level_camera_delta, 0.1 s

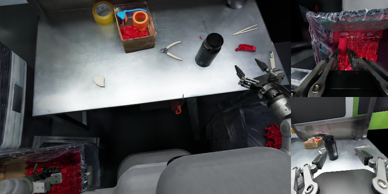R 395 677 351, -32 25 91, 94 1 33, 88. L -411 991 -72, 14 97 17, 10 16 -98, 25. Camera 849, 0 95 30, 100 0 0

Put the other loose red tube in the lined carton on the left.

L490533483498497496475
